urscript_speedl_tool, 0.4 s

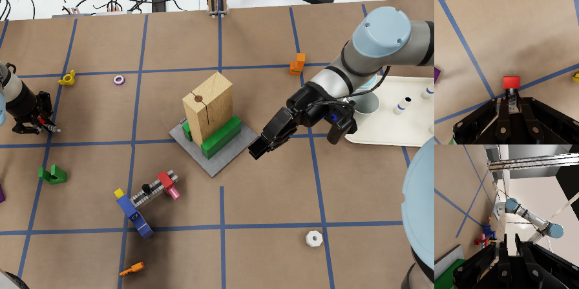R 51 590 252, -77 14 -63, -11 -99 -9, 22. L -512 792 425, 4 100 -3, 37 1 93, 17. Camera 809, -4 91 41, 100 4 0

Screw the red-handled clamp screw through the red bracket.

speedl(in_tool([0.000, 0.000, 0.000, 0.00, 0.00, 0.00]), a=5) # right
rq_move(190) # right
speedl(in_tool([-0.043, -0.004, -0.130, -0.01, 0.01, 0.21]), a=5) # left
rq_move(254) # left
